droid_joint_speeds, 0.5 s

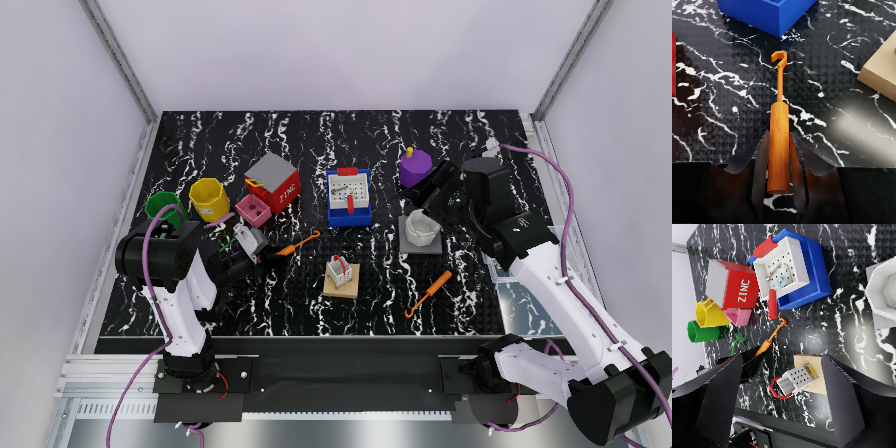R joints 22 61 58 -29 -3 55, 290 -143 244, 75 36 -55, -15 -72 -68, 60. L joints -4 109 8 82 48 14, 283 162 28, 58 -79 -21, -81 -59 -1, 16. Camera -176 11 952, 51 1 -86, 0 -100 -1

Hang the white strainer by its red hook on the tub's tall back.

[0.00, 0.00, 0.00, 0.00, 0.00, 0.00, 0.30, 0.00, -0.02, 0.01, -0.05, 0.01, 0.00, 0.55]
